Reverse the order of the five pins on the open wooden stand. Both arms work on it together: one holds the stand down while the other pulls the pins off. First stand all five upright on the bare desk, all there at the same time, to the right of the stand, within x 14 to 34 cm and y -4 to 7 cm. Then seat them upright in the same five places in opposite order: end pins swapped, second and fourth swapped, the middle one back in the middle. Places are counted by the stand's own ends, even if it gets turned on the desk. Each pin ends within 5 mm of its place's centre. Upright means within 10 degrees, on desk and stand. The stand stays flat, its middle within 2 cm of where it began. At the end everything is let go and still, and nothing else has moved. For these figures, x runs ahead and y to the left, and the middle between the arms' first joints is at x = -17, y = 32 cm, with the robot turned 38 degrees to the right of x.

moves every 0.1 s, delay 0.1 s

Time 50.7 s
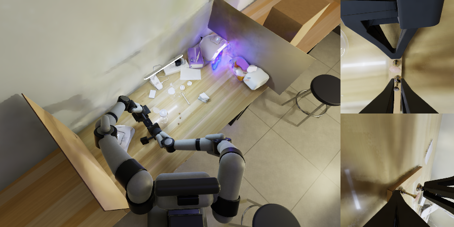C565 R467792362449553567467415542000e562726307 L462783366519597488417510446008e436683306

R503506499 L503439505501497500500
R503506498 L516439510501485500500
R503506499 L528444515500474501500
R503506499 L546464518498465502500
R503506499 L557479523498459502500
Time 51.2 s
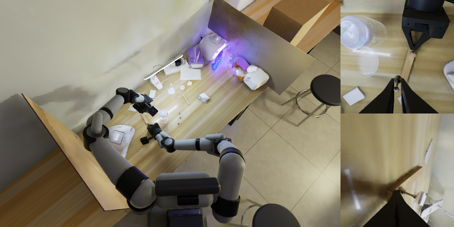C565 R467792362449553567467416542000e562726307 L470757371521598494436509424008e435668301

R503505499 L564495524498459501500
R503506498 L567506523498462500500
R503506499 L566517526500470500500
R503506499 L565524527500478500500
R503506499 L555541521500490499500
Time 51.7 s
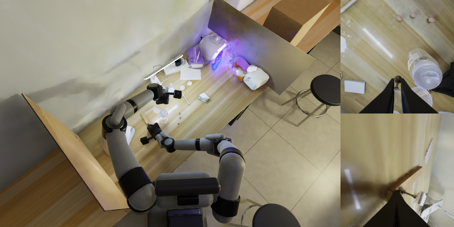C565 R467792362449553567467416542000e562726307 L497758384518598504497505400008e451670311

R503506499 L547553516
R503506498 L530561509
R503506498 L520562503
R503506499 L512549501
R503506499 L509536500
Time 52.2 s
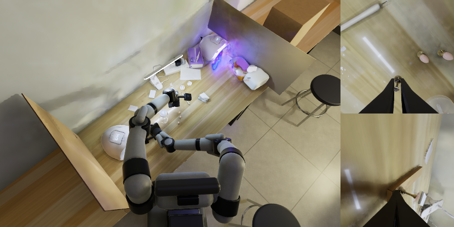C565 R467792362449553567467416542000e562726307 L511784390518598504503504400008e469689318

R503506499 L507519502
R503506499 L507510502
R503506499 L505504502501501499521
R503506499 L504502502501501499521
R503506499 L504501502501501499514
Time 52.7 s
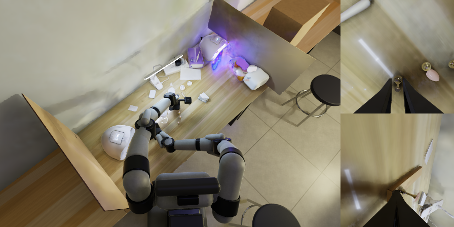C565 R467792362449553567467416542000e562726307 L512792390518598504502504400020e474695318

R503506499 L504499502
R503506498 L504499502
R503506499 L503499502
R503506499 L502500502
R503506498 L502494501
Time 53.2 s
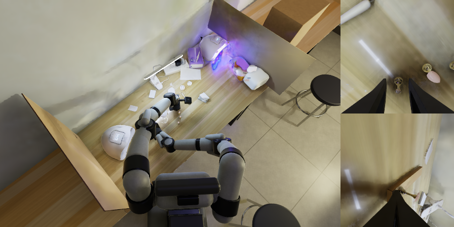C565 R467792362449553567467416542000e562726307 L512792391519598505502504400028e474695318

R503506499 L501489500
R503506499 L499473501
R503505499 L495460502
R503506499 L486446499501504501500
R503506498 L478439496501510501500
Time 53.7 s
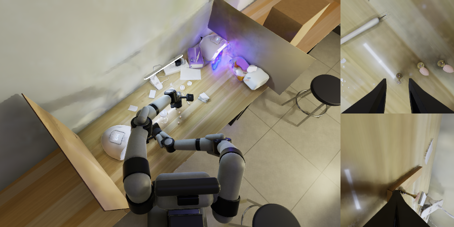C565 R467792362449553567467416542000e562726307 L515780390521598505500505400028e468688318

R503506498 L461444489502518501500
R503506499 L450451484503524500500
R503506499 L438465476502528501500
R503506498 L434473475502530501500e457469473
R503506498 L432483473502530501500
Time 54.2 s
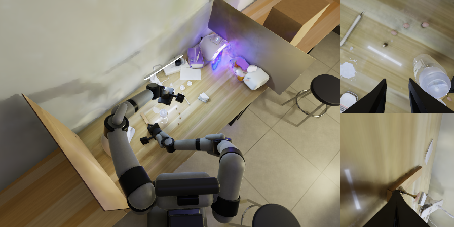C565 R467792362449553567467416542000e562726307 L498757381524597499459509409028e448669310

R503506499 L434488472502530501500
R503506499 L438508472501525501500
R503506499 L442526473501520501500
R503506498 L459548480500512500500
R503506498 L473561485499505500500
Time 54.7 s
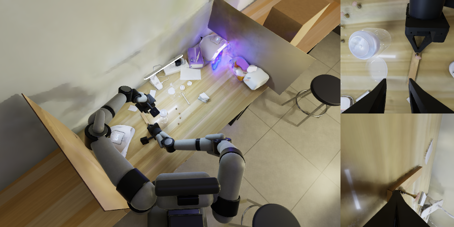C565 R467792362449553567467416542000e562726307 L470759368521598493423512438028e435666301

R503506499 L489557491
R503506499 L499547492
R503506499 L503532496
R503506498 L501522499
R503506499 L499511500
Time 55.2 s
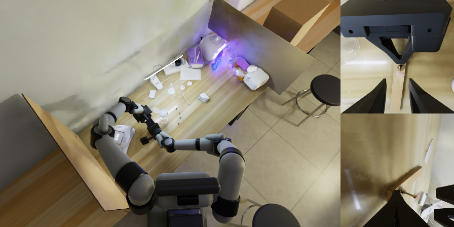C565 R467792362449553567467415542000e562726307 L465781364520597491421511440028e435678305

R503506499 L500503501
R503506499
R503506499 L500500502
R503506498 L500500502
R503506498 L500500502
R503506499
R503506498
R503506498
R503506499
R503506499
R503506499
R503506498
R503506499 L499508500
R503506499 L499516499
R503506499 L500518497
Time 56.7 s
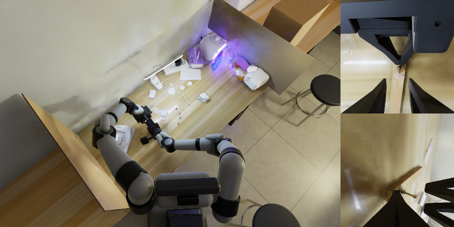C565 R467792362449553567467415542000e562726307 L465785364520598491421511440028e436681306

R503506498 L501515497
R503506499 L501508500500500500493
R503506499 L500504501500500500493
R503506498 L500502500500500500482
R503506498 L500501500500500500486
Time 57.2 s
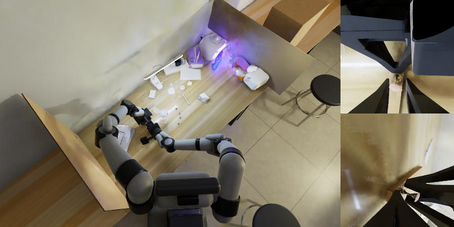C565 R467792362449553567467415542000e562726307 L465790364520598491421511440017e437684307

R503506499 L500500499500500500494
R504506499
R503506498
R503506499
R504506499 L498499497
R503506499 L498497496499500501500
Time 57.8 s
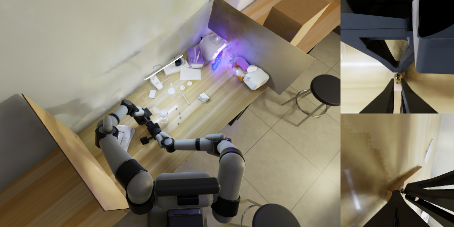C565 R467792362448553567467415542000e562726307 L465790364520598491421511440008e437684307

R503505499 L499491497
R503506498 L499487497
R504506498 L499490498
R503506499 L498496498
R503506499 L498500497
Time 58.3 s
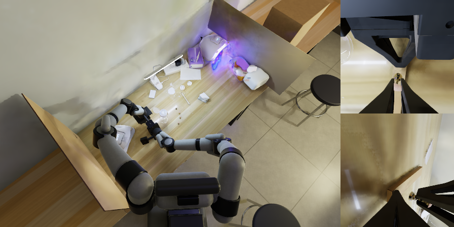C565 R467792362448553567467415542000e562726307 L465786364520598492421512440008e436682306

R503506499 L498501496
R503506499 L498501496
R503506498 L498500497
R503506499 L499500497
R503506499
R503506499
